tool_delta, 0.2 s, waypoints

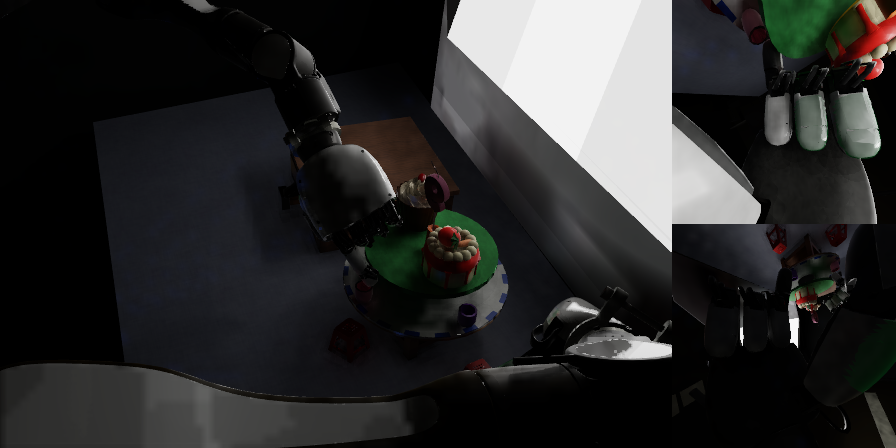R 138 489 348, -65 65 39, -69 -30 -65, 64, tips 28 118 71, 30 30 78, 19 75 5, 35 73 -7, 50 72 -24. L 16 545 603, -24 96 -14, 53 1 -85, 70, tips 36 -126 67, 38 -32 72, 19 -76 8, 34 -74 -5, 46 -74 -24. Camera 667, 0 64 77, 100 0 0

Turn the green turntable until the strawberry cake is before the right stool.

R500500500500500500505t500499500 L499506498498501499506t500501500i500500500
